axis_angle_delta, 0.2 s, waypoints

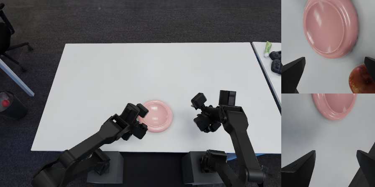R 236 -205 170, 50 37 -78, 56 55 62, 57. L 210 75 118, 48 -38 -79, -56 56 -61, 85. Camera -95 46 923, 49 2 -87, 0 -100 -2

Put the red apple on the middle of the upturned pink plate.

right position: -0.3 -0.4 0.4; rotation: -0.04 0.07 -1.00 0.8; gripper: 5.8
left position: 0.0 0.1 0.2; rotation: 0.31 -0.29 0.90 0.3; gripper: 8.5
